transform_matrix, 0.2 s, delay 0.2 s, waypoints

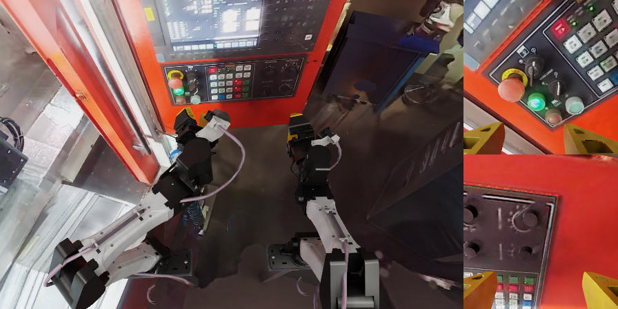R 350 -209 1289, 99 11 -3, -2 -12 -99, 62. L 321 76 1394, 100 8 -2, 5 -73 -68, 41. Camera -119 5 2000, 46 -3 -89, -5 -100 1
right matrix: 0.114 -0.016 0.993 0.350 -0.987 -0.118 0.112 -0.209 0.115 -0.993 -0.029 1.289; gripper: 0.062
left matrix: 0.064 0.046 0.997 0.321 -0.674 -0.734 0.077 0.076 0.736 -0.677 -0.016 1.394; gripper: 0.041

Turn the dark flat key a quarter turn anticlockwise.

right matrix: 0.073 -0.020 0.997 0.374 -0.996 -0.045 0.072 -0.213 0.043 -0.999 -0.023 1.286
left matrix: 0.054 0.040 0.998 0.343 -0.727 -0.683 0.066 0.079 0.684 -0.729 -0.008 1.393; gripper: 0.040
